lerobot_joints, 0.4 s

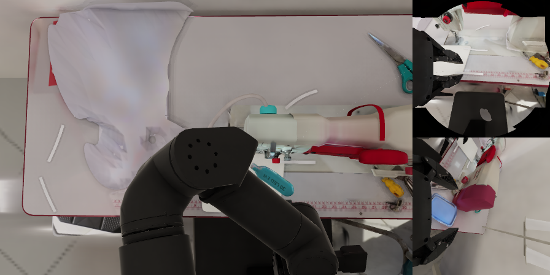R joints 50 -15 -60 -138 -24 38 57, 262 -441 204, 74 32 -59, 38 -92 -2, 108. L joints -79 10 -126 -129 120 46 85, 183 26 48, 39 -4 -92, -92 -5 -39, 35. Camera 301 194 850, 7 3 -100, 1 -100 -3
{"right_j1.pos": 50.5, "right_j2.pos": -14.7, "right_j3.pos": -59.5, "right_j4.pos": -138.4, "right_j5.pos": -24.1, "right_j6.pos": 37.9, "right_j7.pos": 57.0, "right_grip.pos": 100, "left_j1.pos": -79.2, "left_j2.pos": 10.5, "left_j3.pos": -125.7, "left_j4.pos": -128.8, "left_j5.pos": 120.0, "left_j6.pos": 45.6, "left_j7.pos": 85.1, "left_grip.pos": 33}

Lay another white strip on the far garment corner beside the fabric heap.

{"right_j1.pos": 50.5, "right_j2.pos": -14.7, "right_j3.pos": -59.5, "right_j4.pos": -138.4, "right_j5.pos": -24.1, "right_j6.pos": 37.9, "right_j7.pos": 57.0, "right_grip.pos": 100, "left_j1.pos": -81.7, "left_j2.pos": 15.9, "left_j3.pos": -127.6, "left_j4.pos": -133.1, "left_j5.pos": 117.4, "left_j6.pos": 43.3, "left_j7.pos": 82.6, "left_grip.pos": 33}
